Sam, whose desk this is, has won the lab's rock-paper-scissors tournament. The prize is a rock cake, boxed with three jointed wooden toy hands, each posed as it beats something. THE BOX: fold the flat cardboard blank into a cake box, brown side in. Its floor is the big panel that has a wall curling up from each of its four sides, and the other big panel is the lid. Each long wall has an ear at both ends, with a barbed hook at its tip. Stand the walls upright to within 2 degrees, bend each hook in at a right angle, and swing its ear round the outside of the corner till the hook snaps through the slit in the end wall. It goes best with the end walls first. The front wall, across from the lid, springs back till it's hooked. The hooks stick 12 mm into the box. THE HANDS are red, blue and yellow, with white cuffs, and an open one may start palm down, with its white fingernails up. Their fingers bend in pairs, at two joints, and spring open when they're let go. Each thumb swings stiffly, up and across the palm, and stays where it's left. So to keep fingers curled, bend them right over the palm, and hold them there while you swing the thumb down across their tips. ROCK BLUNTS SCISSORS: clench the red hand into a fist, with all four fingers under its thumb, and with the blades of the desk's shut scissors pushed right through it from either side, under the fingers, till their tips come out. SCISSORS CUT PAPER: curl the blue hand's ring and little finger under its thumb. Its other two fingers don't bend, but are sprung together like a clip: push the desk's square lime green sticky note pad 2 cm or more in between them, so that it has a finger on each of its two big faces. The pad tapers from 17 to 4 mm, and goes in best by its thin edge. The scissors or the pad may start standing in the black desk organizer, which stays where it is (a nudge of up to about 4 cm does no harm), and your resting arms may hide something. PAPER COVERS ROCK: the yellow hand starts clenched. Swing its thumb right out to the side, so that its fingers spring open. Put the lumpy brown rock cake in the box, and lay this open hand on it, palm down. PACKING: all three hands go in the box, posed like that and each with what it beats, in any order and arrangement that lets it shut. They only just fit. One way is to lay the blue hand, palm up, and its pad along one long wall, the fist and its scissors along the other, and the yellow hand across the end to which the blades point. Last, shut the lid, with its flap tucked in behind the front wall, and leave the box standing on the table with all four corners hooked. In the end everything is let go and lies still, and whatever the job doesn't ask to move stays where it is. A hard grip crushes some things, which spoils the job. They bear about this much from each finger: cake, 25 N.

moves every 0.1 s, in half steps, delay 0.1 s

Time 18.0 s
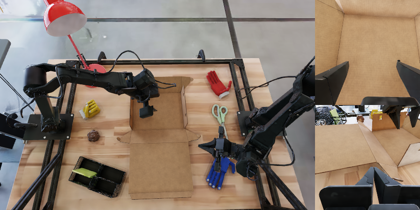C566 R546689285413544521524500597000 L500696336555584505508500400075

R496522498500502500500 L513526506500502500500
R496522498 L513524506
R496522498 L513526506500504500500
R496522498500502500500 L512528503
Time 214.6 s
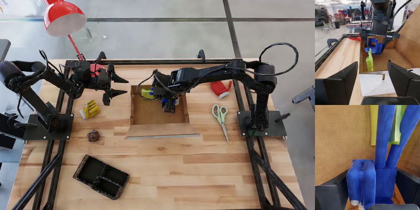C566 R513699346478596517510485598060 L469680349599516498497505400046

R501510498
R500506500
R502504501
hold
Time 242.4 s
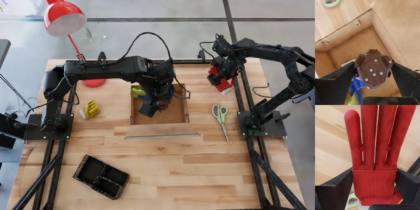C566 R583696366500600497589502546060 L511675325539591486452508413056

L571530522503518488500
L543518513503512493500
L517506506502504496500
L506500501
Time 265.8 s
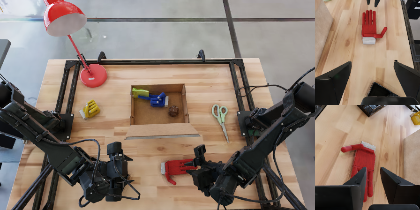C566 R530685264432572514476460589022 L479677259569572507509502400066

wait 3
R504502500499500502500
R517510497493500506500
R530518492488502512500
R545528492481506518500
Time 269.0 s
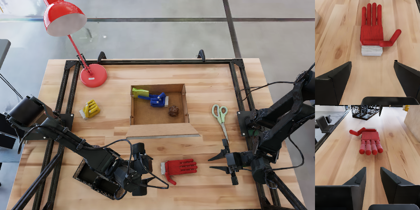C566 R557696268413548492491500600022 L498694262569572508510501400066

L513512500
L512510499
L509506500
L508506502
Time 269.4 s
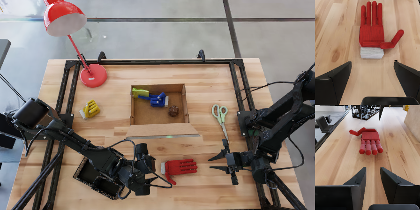C566 R557696268413548492491500600022 L500697262568572507510501400066

L507506499
L509506500
L506504501
L503504499
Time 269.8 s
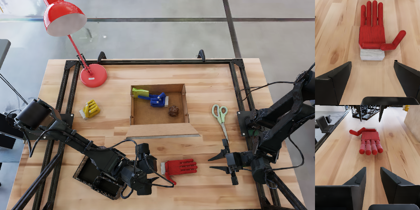C566 R557696268413548492491500600022 L502698262568572507510501400066

L502500501
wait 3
L513512500
L524522500
L525524498
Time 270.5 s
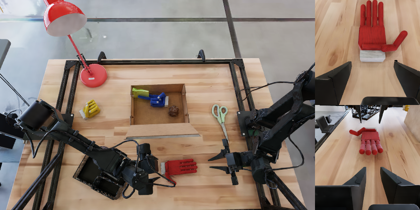C566 R557696268413548492491500600022 L504700262568572507510501400066

L516516499
L513512500
L513512501
L513512501
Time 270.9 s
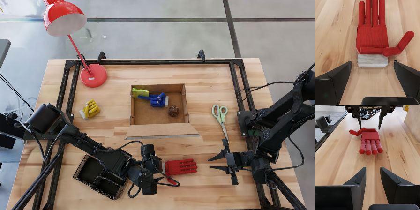C566 R557696268413548492491500600022 L507704263568573507509501400066

L509510500
L509508500
L506506501
L505504498
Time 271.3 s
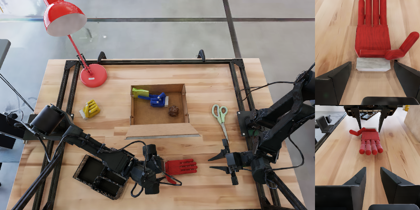C566 R557696268413548492491500600022 L509705263568573507510501400066

L507506499
L506508501
L504504500501500498460
L502502501501500498460
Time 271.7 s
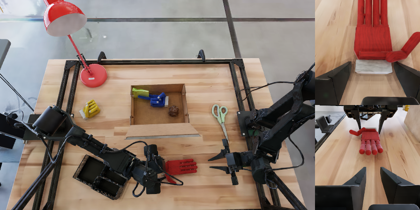C566 R557696268413548492491500600022 L510707263568572507510501400061

L500500500500500500460
L497500501500500500460
L500500500500500500460
L500502500500500500460
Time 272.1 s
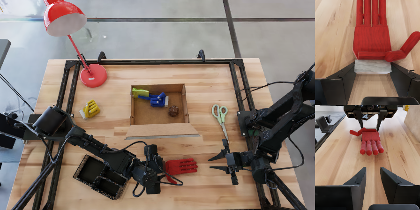C566 R557696268413548492491500600022 L510707263569572507509501400048

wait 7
R494508499
R483518499
R478520501
R478520499499498502500
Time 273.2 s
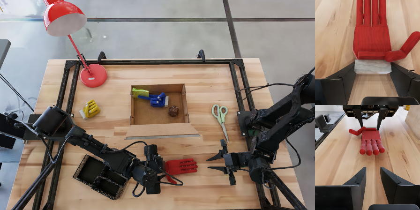C566 R555698268413548492491500600022 L510707263569572507509501400048

R478520499
R478520499498498504500
R478518499
R477516498
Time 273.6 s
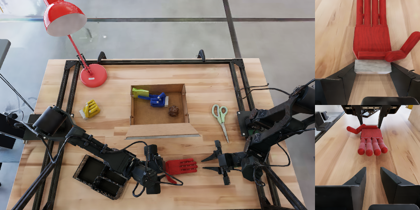C566 R551703268412547490489501599022 L510707263569572507509501400048

R475514497
R479508497
R479500497
R479498497
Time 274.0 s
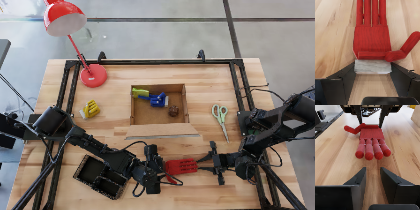C566 R547705268412547490489501599022 L510707263569572507509501400048

R475494497
R473490496
R470490497
R479492497
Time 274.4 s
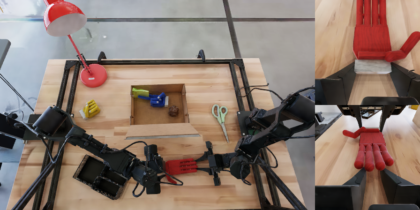C566 R541704267412547490489501599022 L510707263569572507509501400048

R486486498
R488476497
R486472496
R490478498
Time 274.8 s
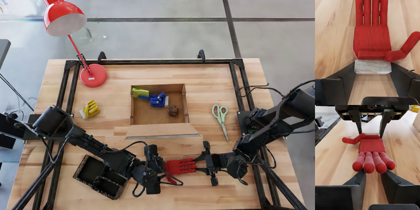C566 R539701267412547490489501599022 L510707263569572507509501400048

R486480498
R481478498
R477476496
R484482497
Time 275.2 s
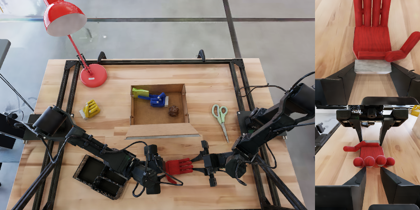C566 R535697266412547490489501599022 L510707263569572507509501400048

R482488496
R479490497
R479490497
R483494499
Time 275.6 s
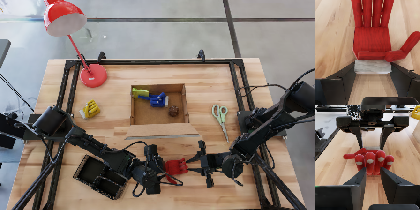C566 R532694266412547490489501599022 L510707263569572507509501400048

R483494499
R489496499
R489498499
R487500499
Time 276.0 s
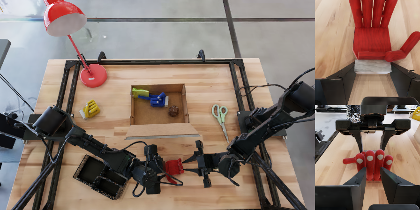C566 R529693266412547489489501599022 L510707263569572507509501400048

R486500498
R489502499
R489502499
R490502498
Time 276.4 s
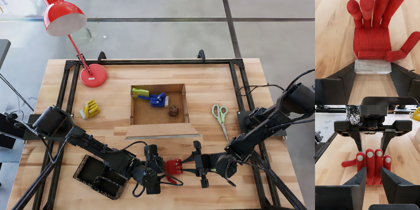C566 R527694265412547490489501599022 L510707263569572507509501400048

R489502499
R492504498
R491502500
R492502498
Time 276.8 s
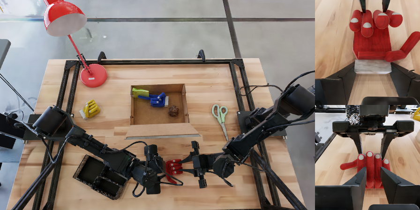C566 R525694265412547490489501599022 L510707263569572507509501400048

R494504499
R496506500
R496508498
R498510499
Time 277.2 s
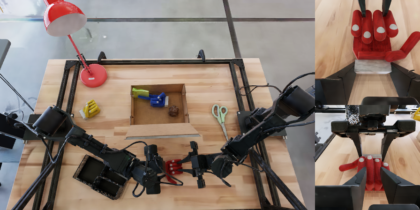C566 R524695265412547490489502599022 L510707263569572507509501400048

R498510499
R500508500
R502506501
R504508502
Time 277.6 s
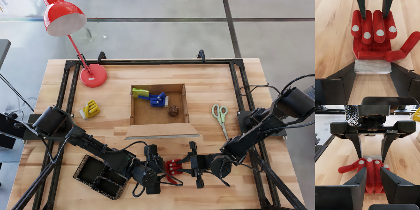C566 R523695265412546490490502599022 L510707263569572507509501400048

R502506501
R502504501
R502504501
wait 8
L496492500500500500515
L492482498500500500515
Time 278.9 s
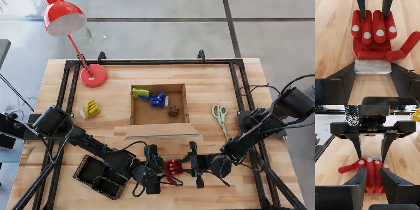C566 R523695265412546490490502599022 L510707263569572507509501400049

L480454500500500500513
L470432497
L481450494
L496482489
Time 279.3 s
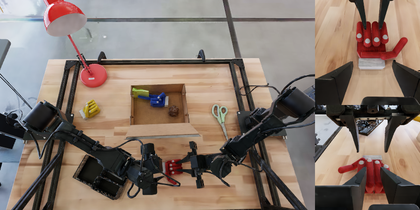C566 R523695265412546490490502599022 L507698262569572507509501400061

L511496470500496500478
L518498451499494502478
L521494439499492502466
L520494441499492502478
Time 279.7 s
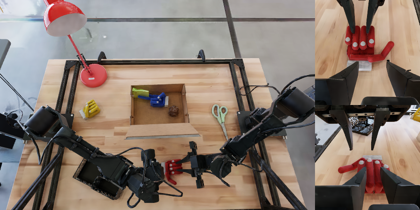C566 R523695265412546490490502599022 L509697255568572509511502401038

L520494441499494502473
L520496441499494502483
L528520467499496502487
L537542491
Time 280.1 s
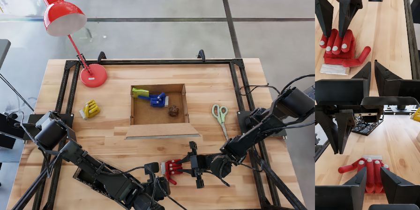C566 R523695265412546490490502599022 L513697244567573512516501401002

L541552508
L536548508
L520526509
L507510510
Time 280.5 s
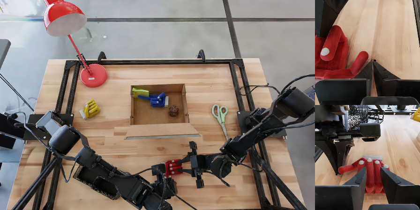C566 R523695265412546490490502599022 L520706244566574512517501401000

L499488511
L499474511
L501464516
L501456516
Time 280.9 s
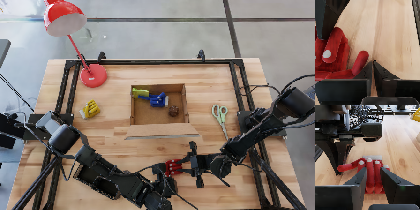C566 R523695265412546490490502599022 L520704245566574511515501401000

L499458522502490495500
L496464527504480491500
L496470529504472486500
L497472531505466485500
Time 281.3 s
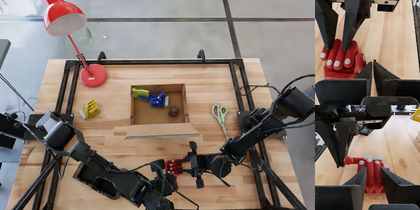C566 R523695265412546490490502599022 L520697249568571518524502403000

L496478538506468483500
L495482540506474483500
L496494538506486487500
L499496535504496491500
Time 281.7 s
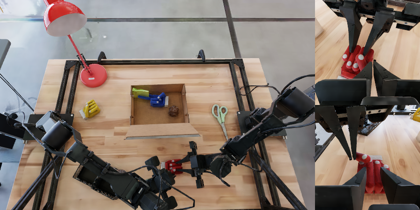C566 R523695265412546490490502599022 L519692256571561534542501409000

L501502527
L502504521
L499504511
L500500504
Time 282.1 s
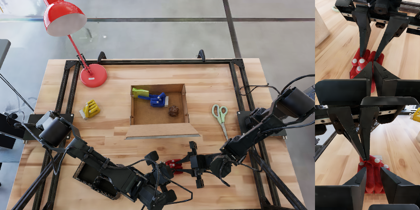C566 R523695265412546490490502599022 L520692261573559535543501410000

L498498499
L498496495
L498490481501500503500
L497480472498500504500
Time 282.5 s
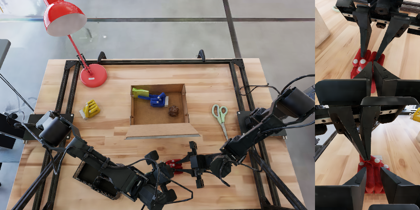C566 R523695265412546490490502599022 L520692260572559535543502410000

L500484480
L501494494
hold
hold
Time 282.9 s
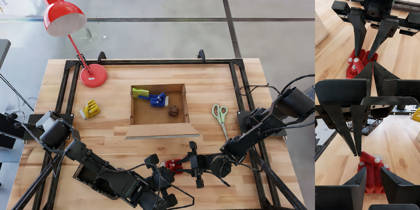C566 R523695265412546490490502599022 L519690257572560535543502410000

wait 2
R502498501 L496492498
R504494500 L493484497
R504494500 L493482497
R504492500 L492484498
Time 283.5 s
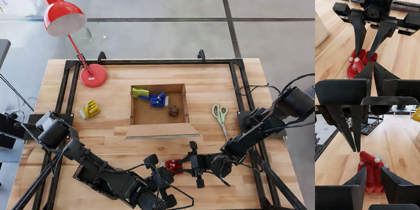C566 R523695265412546490490501599022 L518689257572560535542502409000

R503490499 L493488497
R503490499 L495488498
R500492500 L496492498
R504486500499500502513 L493486497500500500522
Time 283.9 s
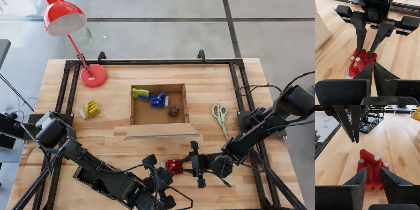C566 R524695265413548490489500599022 L517686256572560535542502409000

R506476501499500502513 L488478497500498500522
R505480498499500502509 L492484498500498500517
R503486499499502502528 L496494498500500500540
R503486499497502503527 L498498499500500500540
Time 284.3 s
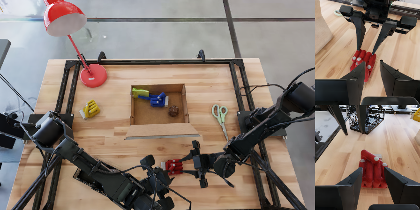C566 R526693265413548490488500599040 L516683255572560535543501410027

R502484501497502503517 L496496498500500500533
R504486502 L498496499500500500514
R504486500 L498496499500500500505
R503490499
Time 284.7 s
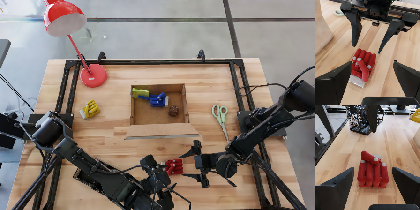C566 R527691266413548490489501599062 L516682255572560535543501410065

R498492499
R497492501
R498492499
R498494499
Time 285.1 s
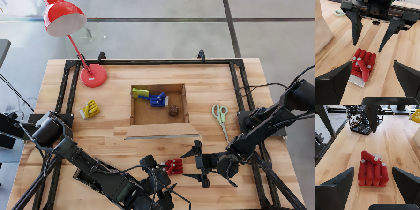C566 R527691266413548490489501599062 L515682255572560535543502410066

R498496499
R497496501
hold
hold
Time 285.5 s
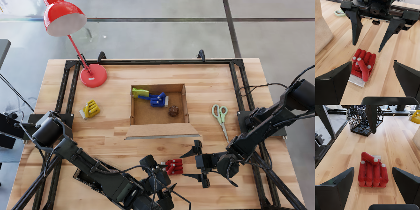C566 R527690265413547490489501599062 L515682255572560535543502410066

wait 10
R502498501503498499500
R509494504510492498500
R519490511520486494500
R529486518530478492500
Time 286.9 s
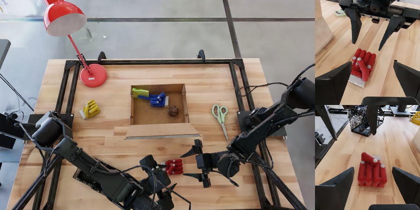C566 R528689266413548489486497599062 L515682255572560535543502410066

R538482522537472491500
R547484528542468490500
R556486532544462489500
R564490538545458488500
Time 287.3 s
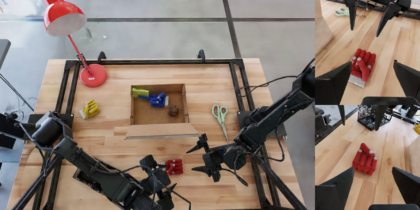C566 R536685271419557486466474591062 L515682255572560535543502410066

R568494540545456488500
R571500541544456489500
R571504541540458490500
R568508538535460492500
